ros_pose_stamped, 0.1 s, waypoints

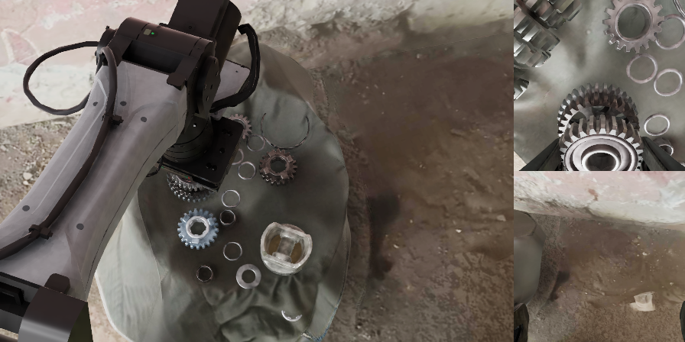R 280 -353 304, 49 0 -87, 1 -100 1, 98. L 339 49 46, 0 -1 -100, -66 -75 1, 49. Camera 92 60 764, 29 -10 -95, -33 -95 0
right_pose: {position: {x: 0.2800, y: -0.3526, z: 0.3040}, orientation: {x: 0.967, y: 0.003, z: 0.254, w: 0.002}}
right_gripper: {position: 0.0981}
left_pose: {position: {x: 0.3386, y: 0.0485, z: 0.0459}, orientation: {x: 0.935, y: -0.354, z: 0.004, w: 0.006}}
left_gripper: {position: 0.0487}

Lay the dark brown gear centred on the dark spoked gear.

right_pose: {position: {x: 0.2798, y: -0.3525, z: 0.3040}, orientation: {x: 0.967, y: 0.003, z: 0.254, w: 0.002}}
right_gripper: {position: 0.0982}
left_pose: {position: {x: 0.3371, y: 0.0507, z: 0.0335}, orientation: {x: 0.935, y: -0.354, z: -0.009, w: 0.001}}
left_gripper: {position: 0.0376}
